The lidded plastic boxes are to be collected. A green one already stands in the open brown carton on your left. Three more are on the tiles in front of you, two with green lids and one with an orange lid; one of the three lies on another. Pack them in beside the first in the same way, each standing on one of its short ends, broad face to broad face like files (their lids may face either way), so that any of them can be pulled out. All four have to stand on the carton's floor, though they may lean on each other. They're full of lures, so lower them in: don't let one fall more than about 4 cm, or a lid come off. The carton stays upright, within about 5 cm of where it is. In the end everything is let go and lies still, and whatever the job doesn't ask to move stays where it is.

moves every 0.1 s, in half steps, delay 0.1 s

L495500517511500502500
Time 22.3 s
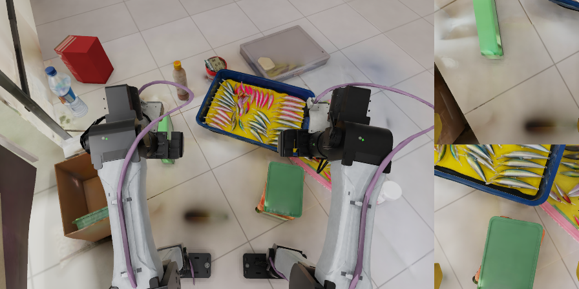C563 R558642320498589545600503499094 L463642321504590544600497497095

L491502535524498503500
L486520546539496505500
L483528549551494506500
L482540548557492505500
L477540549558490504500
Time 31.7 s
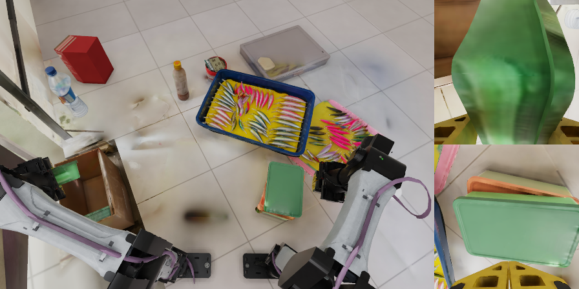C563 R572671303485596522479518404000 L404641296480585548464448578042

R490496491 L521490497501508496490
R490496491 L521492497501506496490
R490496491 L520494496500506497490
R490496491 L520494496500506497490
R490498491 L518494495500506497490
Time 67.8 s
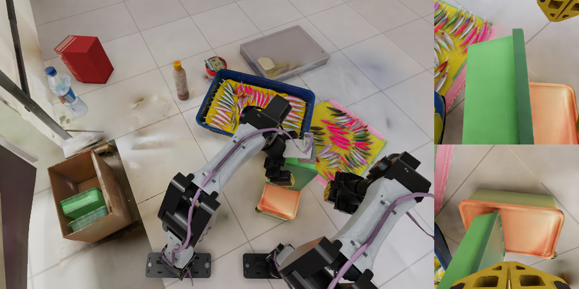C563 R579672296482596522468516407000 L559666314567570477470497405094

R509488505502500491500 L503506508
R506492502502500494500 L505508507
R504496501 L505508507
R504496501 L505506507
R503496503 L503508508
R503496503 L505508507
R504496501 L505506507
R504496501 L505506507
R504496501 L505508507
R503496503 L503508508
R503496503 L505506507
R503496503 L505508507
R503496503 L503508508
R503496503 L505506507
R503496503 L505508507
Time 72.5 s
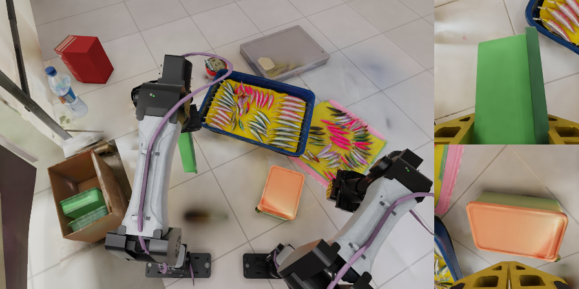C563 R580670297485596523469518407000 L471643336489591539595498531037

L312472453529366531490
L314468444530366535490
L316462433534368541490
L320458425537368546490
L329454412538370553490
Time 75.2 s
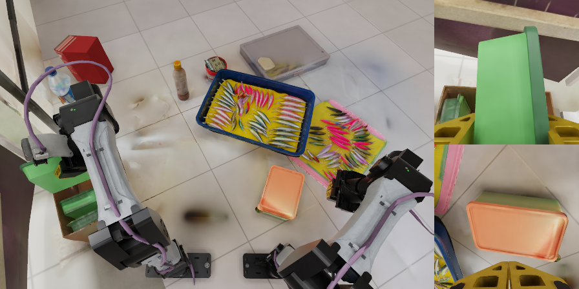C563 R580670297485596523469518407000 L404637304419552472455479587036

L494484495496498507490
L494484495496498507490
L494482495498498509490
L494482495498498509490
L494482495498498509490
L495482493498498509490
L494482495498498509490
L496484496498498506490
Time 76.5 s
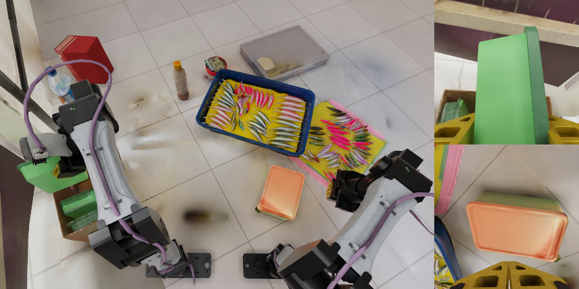C563 R580670297485596523469518407000 L404636303419550470455478587036

L497492497
L497492497
L494496500495500503490
L492498506493500502490
L491502510493500502490
L489504512492502500490
L489504509492502500490
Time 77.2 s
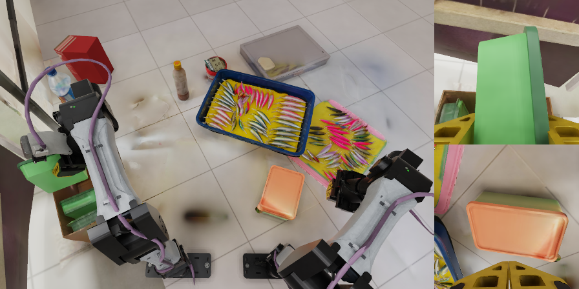C563 R580670297485596523469518407000 L403638305419550469455480587036

L489502509492502500490
L489502512492502500490
L488504513492502500490
L488504513492502500490
L489502512490502499490
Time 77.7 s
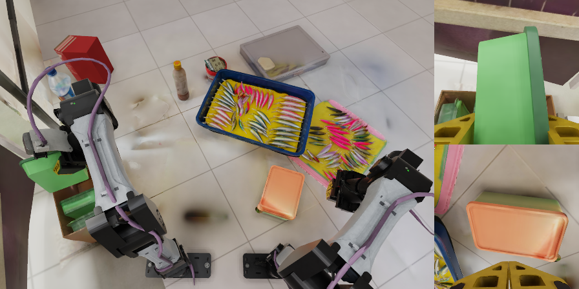C563 R580670297485596523469518407000 L401640307420550467455485588036

L489502512490502499490
L489502512489502501490
L492504509487504499490
L491504508487504499490
L491504508487504499490
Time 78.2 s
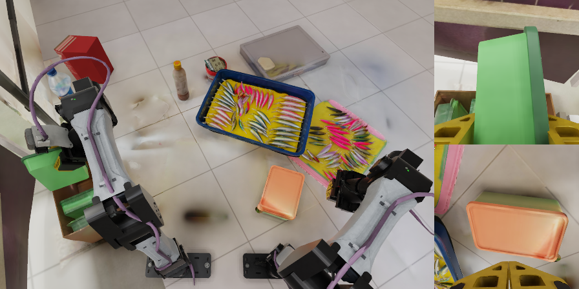C563 R580670297485596523469518407000 L400642309420549466455489589036

L491504510490502499490
L491506510490502499490
L493508507490502499490
L496510504490502499490
L496510504490502499490
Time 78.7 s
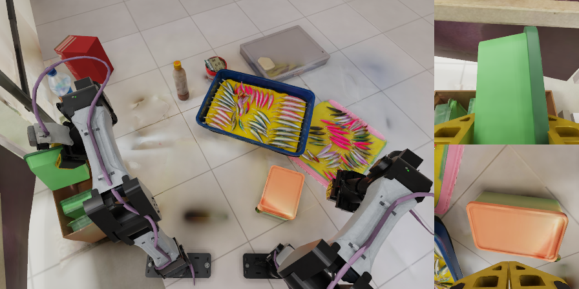C563 R580670297485596523469518407000 L399645311421549465456492589036

L495514506490502499490
L493516507489502498490
L499516507490502499490
L505514507493502499490
L507512507
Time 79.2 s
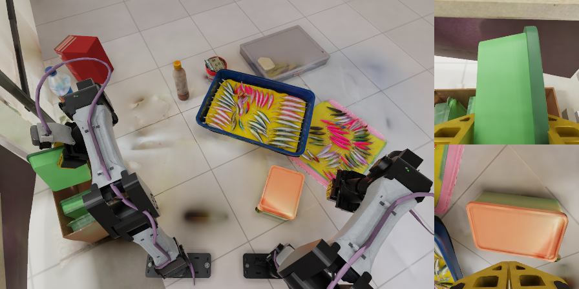C563 R580670297485596523469518407000 L398647313421549463456496589036

L509512505
L506518505493500499490
L503522508490502496490
L500524508490502494490
L502520507490502494490
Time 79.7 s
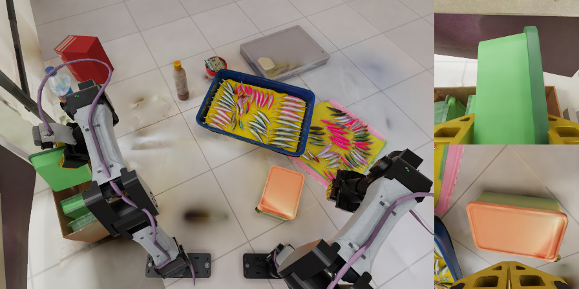C563 R580670297485596523469518407000 L398650313422549462455497589036

L500516503493502493490
L500516500495502493490
L499516499498502493490
L497522497500502492490
L497522497498502490490
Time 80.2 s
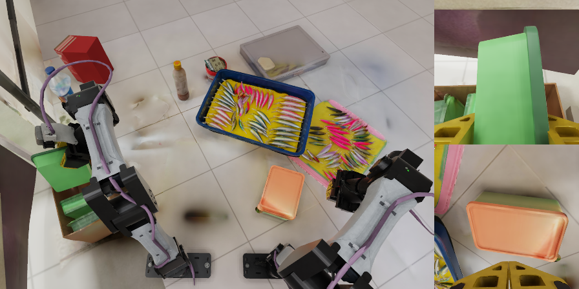C563 R580670297485596523469518407000 L397652314422549461455499589036

L497522495501504487490
L496520496504504487490
L494522495505504486490
L495518493505504486490
L497514495508504485490
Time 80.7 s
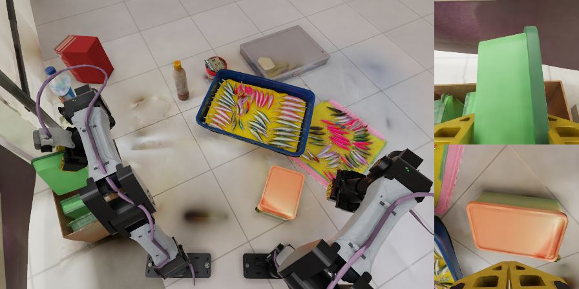C563 R580670297485596523469518407000 L394656313425553461454501589036

L500512494508504485490
L500510494509504487490
L500510494509504487490
L500510494509504487490
L500508494511504488490
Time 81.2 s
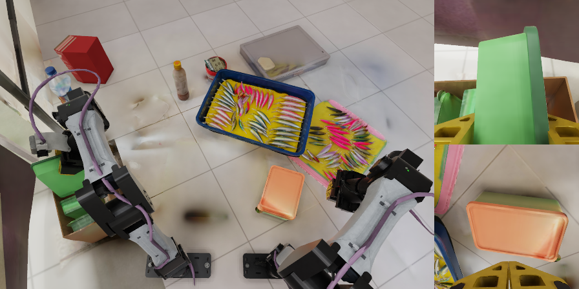C563 R580670297485596523469518407000 L392659312429558461454502589036

L500508494511504488490
L500508494511504488490
L503504497509504490490
L507498498508506494490
L510496501507506495490
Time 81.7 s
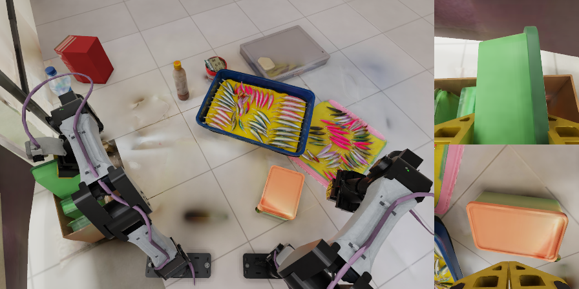C563 R580670297485596523469518407000 L390662311432563462454503589036

L510494501507506495490
L510490501507504495490
L510490501505504497490
L508490500507504498490
L508490500507504498490
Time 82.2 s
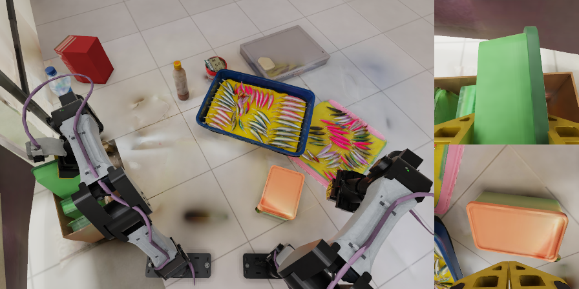C563 R580670297485596523469518407000 L390662311432563463454503589036

L508490500507504498490
L510490498505504497490
L510490498505504497490
L508490500505502497490
L508494500
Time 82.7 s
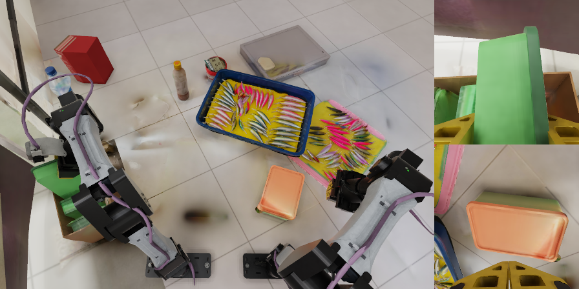C563 R580670297485596523469518407000 L391662311432563464455502589036

L507496501
L506494500
L506494500
L506494500
L506494500
L506494500
L506494500
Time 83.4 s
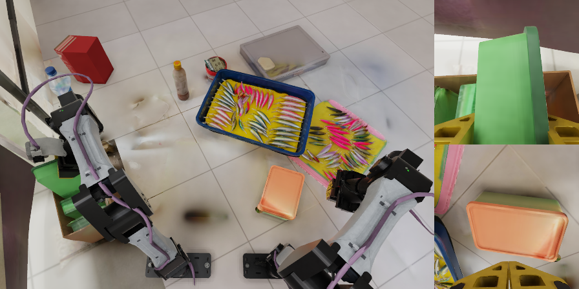C563 R580670297485596523469518407000 L391662311432564465455502589036

L504492498
L504492498
L501494499
L501496499
L500496500
L500496500
L499508504504502498490
L498520509507504495490
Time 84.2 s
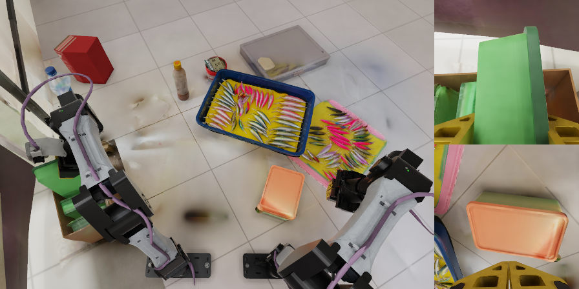C563 R580670297485596523469518407000 L392662311433565465455501589036

L495544506505504494490
L495566503502502491490
L495584503498502490490
L495592506495500493490
L495572509496502496490
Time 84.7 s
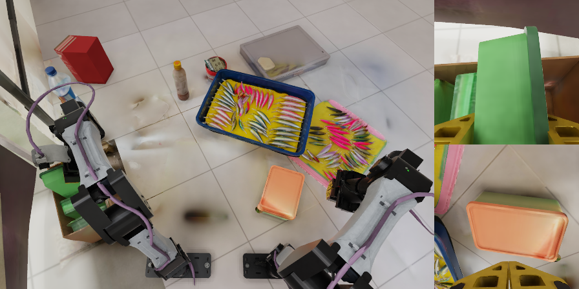C563 R580670297485596523469518407000 L392672309436569466456503590036

L495574509494502495490
L495576509491500495490
L495580506490500494490
L500578500490500494490
L504566493491500495490
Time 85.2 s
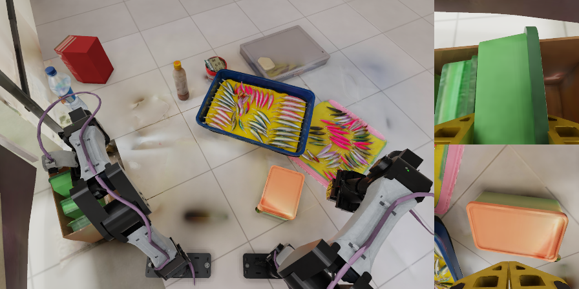C563 R580670297485596523469518407000 L392682310437569464456508590036

L505552491493500496490
L505542491494500498490
L505536488
L506534487
L506530487
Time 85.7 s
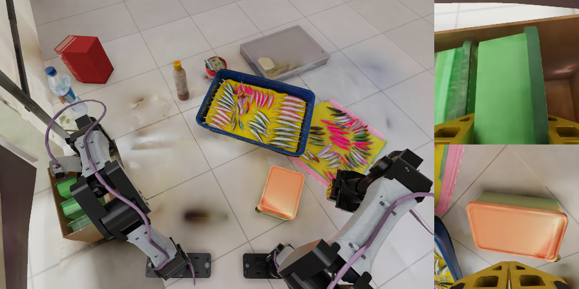C563 R580670297485596523469518407000 L393687308438569462456510589036

L505528488
L504520490
L502516491496500499490
L502516491
L502516491
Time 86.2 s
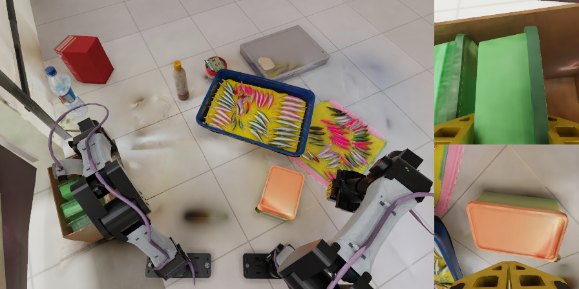C563 R580670297485596523469518407000 L393689307438569462457510590036

L502516491
L502516491
L502516491
L504516493
L505514494497500495490
L505514494497500495490
L505514494497500495490
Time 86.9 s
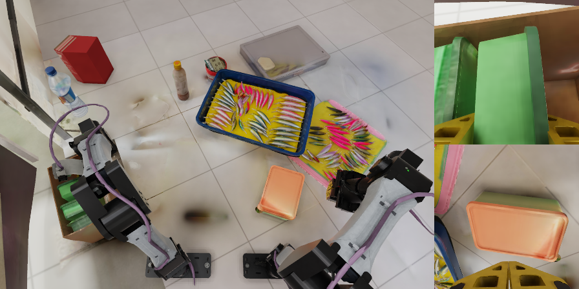C563 R580670297485596523469518407000 L393689307437568462457510590036

L505514494497500495490
L505514494498500493490
L505514494498498493490
L505514494497498495514
L507514493497498495511
L507514493498498493509
L507514495498498493500
L507514495500500494500
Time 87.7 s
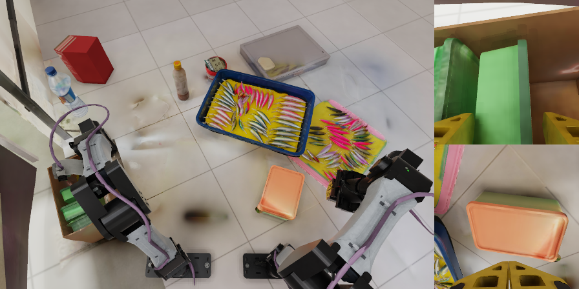C563 R580670297485596523469518407000 L393689306437567461457511590047

L507514498500500494500
L509508492498500493500
L512502489497500492500
L519482479495498490500
L525464469492498488500
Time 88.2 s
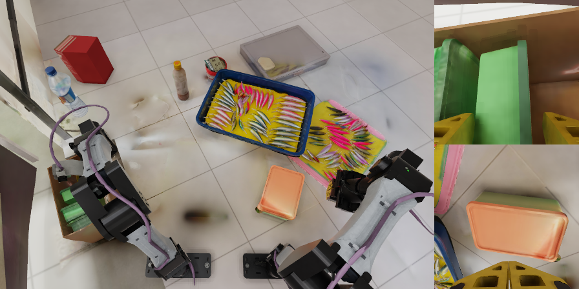C563 R580670297485596523469518407000 L393689305438567460457513589047

L529426467492498488500
L528392471495498490500
L532366497503502497500
L542358513507508501500
L576382532510532498500
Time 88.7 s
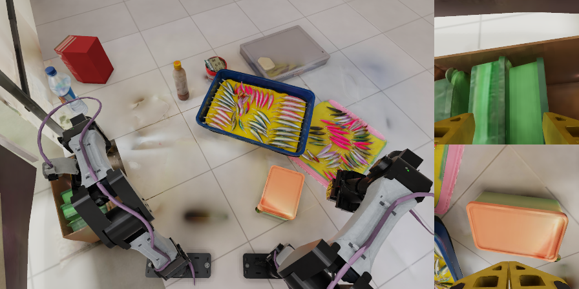C563 R580670297485596523469518407000 L397672302440568459457516589047

L608410548512558495500
L637442545511590488493
L650466540509610484493
L649484537507624483492
L648492544507634483495
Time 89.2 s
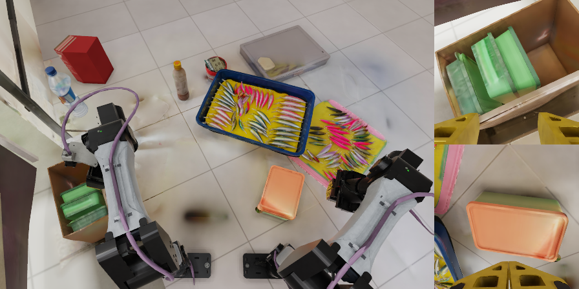C563 R580670297485596523469518407000 L423660306433574498509511599039

L650498548507638483493
L655498552507642483495
L659498553506644481493
L664496550505646483495
L667496544506648484493
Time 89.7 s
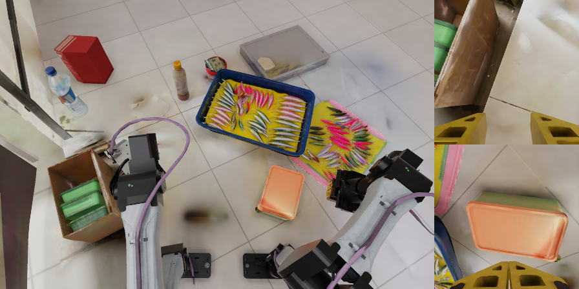C563 R580670297485596523469518407000 L450662308463581545580504559028

L669496538506648484500
L669496533506646484493
L669494530506646484500
L667498526505646486493
R501500501 L663498522504646487500
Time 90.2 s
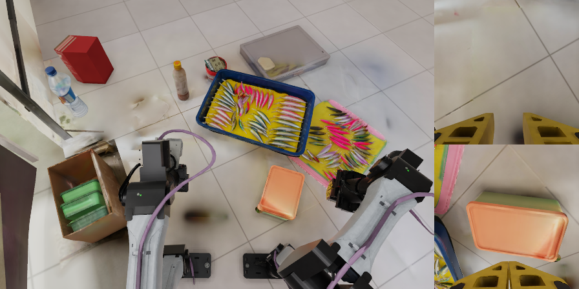C563 R580670297485596523469518407000 L478666312515586549598495479018

R502510507496502504500 L660496519504646487494
R501520514493504507500 L657490516505644486500
R500544527486502519500 L652496510502644486495
R501564538479502527500 L646504504498642487500
R503586545474500533500 L645514509498636487500
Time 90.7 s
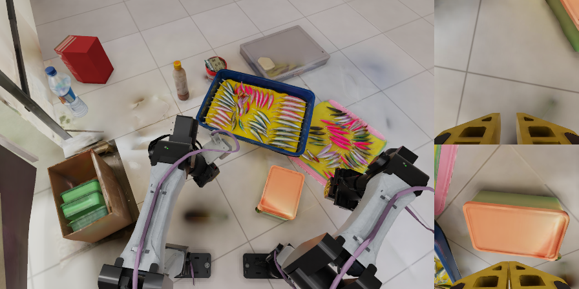C563 R580675299478596517468509406000 L504672315546588509546485413009

R503594551474500533500 L644522513498632487500
R503596545478500528500 L644546521502610486491
R502596540482502524500 L647566527505592486491
R500582524488502519500 L629588518503562484500
R496570513492504515500 L613600518503540484500
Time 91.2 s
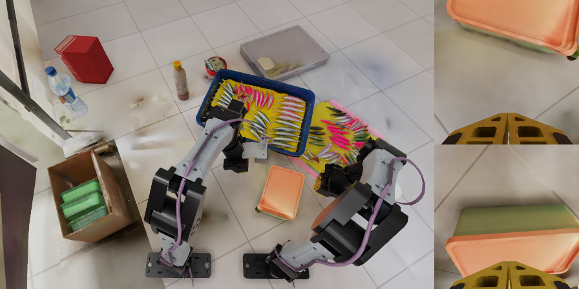C563 R581695307461592500470487406000 L530687319540588474481481404000

R492548503495504512500 L575590506499522486500
R484536494494504510500 L551580494498512487500
R484524491494502510500 L532554491494506489500
R484518491494502510500 L528530493497504489500
R484516491494502510500 L530512500498504487500
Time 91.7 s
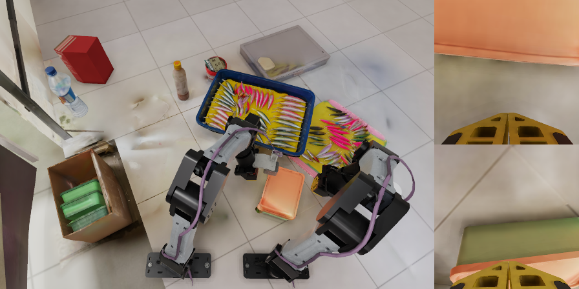C563 R581699308460592500469487406000 L536702319537588470473480406000

R484516491494502510500 L528504496497504489500
R484516491494502510500 L527502494495504490500
R482514490494502510500 L526500491494504489500
R482514490492502512500 L525500493494504489500
R482514490492502512500 L526500491494504489500
R482514490492502512500 L526500491494504489500
R482514490494502510500 L525500493494504489500
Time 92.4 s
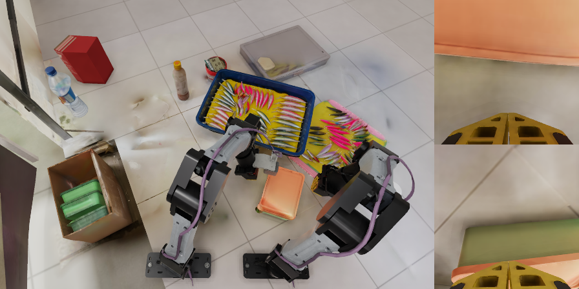C563 R582700308461592500469487406000 L536703319538588471473481406000

R482512490494502510500 L525500493494504489500
R485510490494502510500 L526500491494504489500
R488508492495502509500 L526500491494502489500
R488508492495502509500 L525500493494502489500
R488506492496502507500 L525500490494502489500
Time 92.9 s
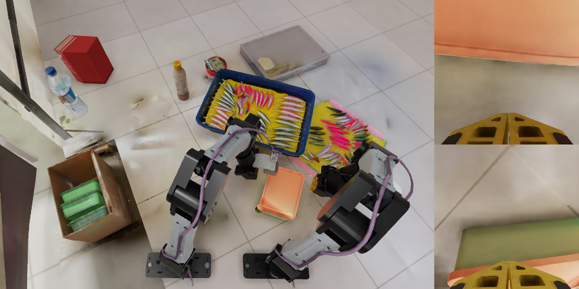C563 R581701308459591499469485406000 L536703319538588471473481406000

R488506492495502506500 L525500490492502491500
R488506492495500506500 L525500490492502491500
R488506492495500506500 L525500490492502491500
R488506492496500507500 L525500490492502491500
R490506491496502507500 L525500490492502491500
R490506491495502506500 L525500490492502491500
R490506491495500506500 L525500490492502491500
R490506491495502506500 L522498493494502492500
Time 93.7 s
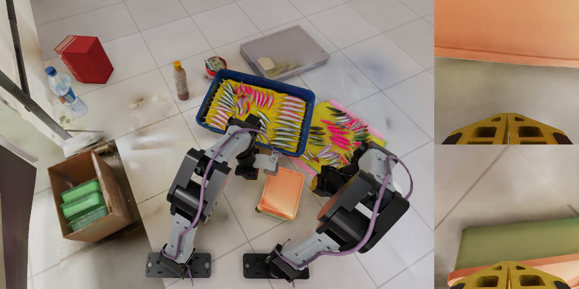C563 R581701308459591499469485406000 L537703318539587470472480406000

R490506491495500506500 L517496499498502493500
R490506491495500506500 L510494504
R490506491496500507500 L507492507
R490506491496500507500 L507492507
R490506491495500506500 L506492505
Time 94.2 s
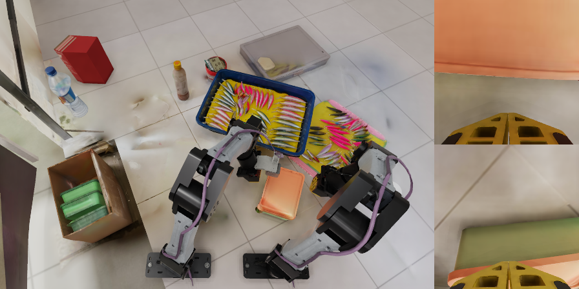C563 R581701308459591499469485406000 L538704318540586468471479407000

R490506491495502506500 L506492505
R493516496498502506500 L511498512504500496500
R494524500499502504500 L514506518507500493500
R491542498498502506500 L514520520507500493500
R487554496496502507500 L514534520507500493500
R481558491495504509500 L509542511
R475554489494504510500 L506544502501498499500
R471538493495504509500 L511530499
